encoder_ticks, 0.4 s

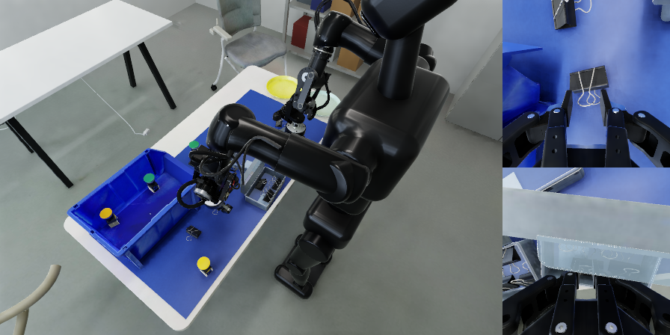R joints 102 2 -45 96 20 -7 -22, 261 -68 55, 4 10 -99, -20 -97 -10, 20. L joints -95 14 84 -82 87 22 -3, 358 278 44, 24 -20 -95, -97 -13 -22, 35. Camera -49 608 957, 35 -48 -80, -81 -59 0
3206,2067,1534,3140,2271,1973,1794,20,967,2206,3008,1113,3043,2297,2011,35

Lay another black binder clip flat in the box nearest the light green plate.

3165,2066,1551,3120,2248,1957,1780,32,977,2200,3004,1125,3042,2296,2010,12
